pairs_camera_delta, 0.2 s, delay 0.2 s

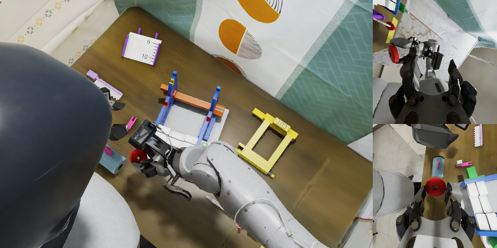R -121 90 970, -76 -1 65, 50 -66 57, 49. L -160 -11 912, 98 15 -15, 5 -83 -55, 67. Camera 1105, 0 -33 -94

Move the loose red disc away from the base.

R: position x=+13 y=-36 z=-35 rotation rx=+2.6 ry=-13.6 rz=+11.8 grip=-43 | L: position x=+2 y=+13 z=-13 rotation rx=+0.9 ry=-1.6 rz=-1.0 grip=+1
